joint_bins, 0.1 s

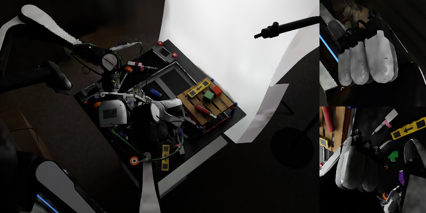R joints 8 -46 35 -25 -60 -63, 351 -215 162, -31 -16 -94, -84 -42 35, 16, tips 37 92 68, 37 51 73, 23 74 6, 39 72 -7, 54 70 -20. L joints 17 -77 60 118 -60 -9, 257 -30 83, -33 24 -91, -58 -81 0, 39, tips 35 -105 75, 36 -41 78, 19 -74 13, 34 -73 -1, 48 -73 -14. Camera 27 -540 1142, 33 39 -86, 76 -65 0

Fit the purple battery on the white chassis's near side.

128 128 128 128 128 128 60 128 128 128 128 128 128 128 128 128 128 128 128 128 128 128 132 125 130 128 129 129 95 128 128 128 128 128 128 128 128 128 128 128 128 128 128 128
